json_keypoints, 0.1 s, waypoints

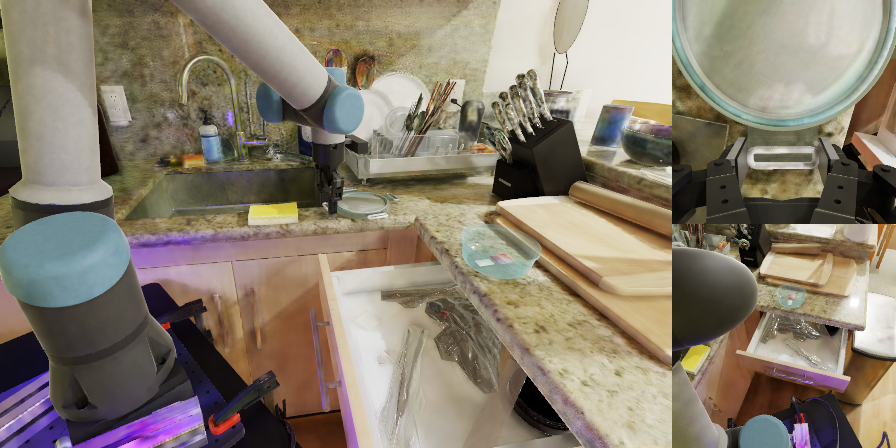R 505 94 181, -1 0 -100, -40 -92 1, 47. Camera -7 -453 513, 62 63 -46, 71 -70 0
{"arm": {"points": [505.5, 94.8, 301.1, 517.8, 125.1, 180.9, 491.3, 63.5, 181.4]}}

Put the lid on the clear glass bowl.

{"arm": {"points": [520.0, 22.9, 331.1, 524.6, 36.1, 211.2, 514.2, 11.4, 211.1]}}
